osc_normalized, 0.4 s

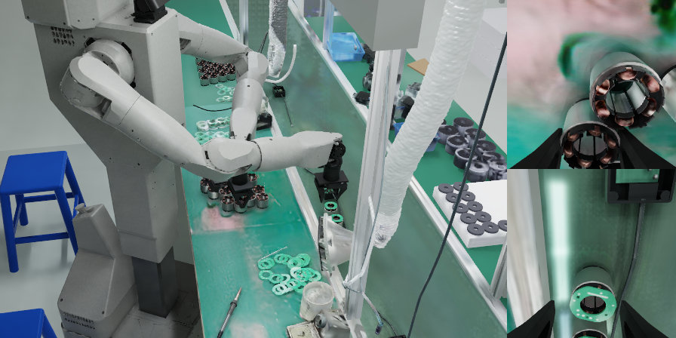R 613 197 49, -1 -1 -100, 86 51 -1, 54. L 325 87 37, 0 0 -100, -62 78 0, 43. Camera 937 -1452 1307, -28 78 -56, 94 34 0

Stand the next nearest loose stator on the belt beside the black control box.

[-0.106, -0.177, 0.208, 0.005, -0.008, 0.005, 0.42, 0.000, 0.000, 0.000, 0.000, 0.000, 0.000, 1.00]
